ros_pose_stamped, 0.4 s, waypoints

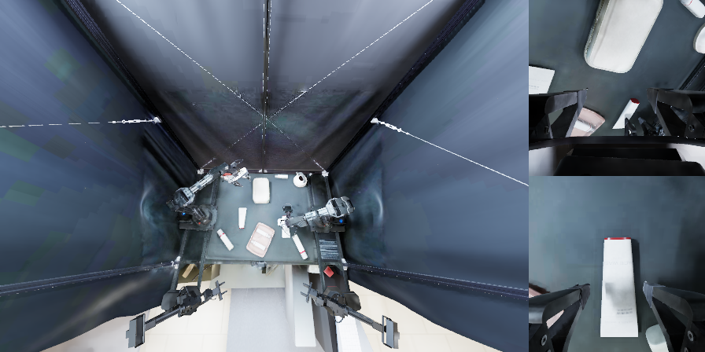R -37 -181 64, 16 1 -99, 2 -100 0, 61. L 205 131 268, -7 -47 -88, 43 -81 40, 61. Camera -226 8 1254, 44 -1 -90, 1 -100 2
right_pose: {position: {x: -0.0371, y: -0.1813, z: 0.0644}, orientation: {x: -0.997, y: -0.012, z: -0.081, w: 0.003}}
right_gripper: {position: 0.0612}
left_pose: {position: {x: 0.2050, y: 0.1308, z: 0.2681}, orientation: {x: 0.948, y: 0.206, z: -0.086, w: 0.229}}
left_gripper: {position: 0.0612}

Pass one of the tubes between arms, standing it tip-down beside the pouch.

right_pose: {position: {x: -0.0372, y: -0.1828, z: 0.0204}, orientation: {x: -0.996, y: -0.013, z: -0.087, w: 0.002}}
left_pose: {position: {x: 0.2048, y: 0.1309, z: 0.2682}, orientation: {x: 0.948, y: 0.205, z: -0.086, w: 0.228}}
